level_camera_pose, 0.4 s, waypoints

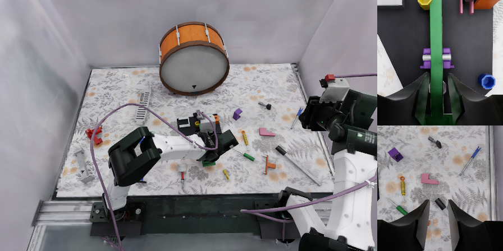R 377 592 383, -1 57 82, 100 0 1, 25. L 52 815 395, -8 67 74, 99 -2 12, 28. Camera 853, -2 86 51, 100 2 0
R594648346499557582600500501025 L513704349492567574599498512028

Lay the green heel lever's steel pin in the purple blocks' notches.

L513703349492567573599498512028
